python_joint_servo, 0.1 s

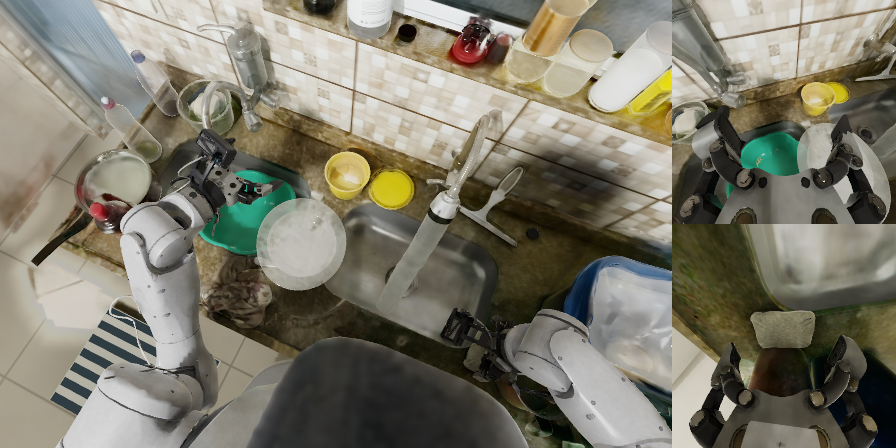R joints 9 -23 -11 -121 -11 -24 81, 321 -252 47, 0 1 -100, 99 -15 0, 121. L joints 82 -84 -123 -127 51 -34 -63, 458 340 213, 93 -27 -26, -28 -96 -3, 121. Camera 175 41 872, 32 14 -94, 41 -91 0
right.servo_j([0.157, -0.406, -0.200, -2.120, -0.199, -0.421, 1.406])
right.gripper.move(0.121)
left.servo_j([1.434, -1.469, -2.143, -2.224, 0.889, -0.592, -1.102])
left.gripper.move(0.121)

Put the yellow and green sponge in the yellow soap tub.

right.servo_j([0.206, -0.420, -0.308, -2.114, -0.239, -0.413, 1.340])
